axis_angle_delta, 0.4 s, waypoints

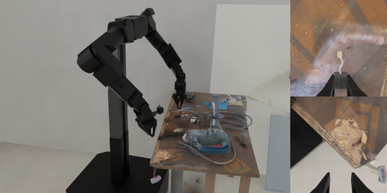R 340 -405 131, 22 27 -94, 77 -64 0, 27. L 358 265 12, 0 -2 -100, -100 -5 0, 14. Base. Camera 691 -1632 792, -28 90 -34, 96 30 0

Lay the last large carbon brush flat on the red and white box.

right position: 0.0 0.0 0.0; gripper: 2.9
left position: -0.9 -0.5 2.8; rotation: 0.05 0.78 -0.63 2.5; gripper: 1.0
base: 0.0 0.0 0.0
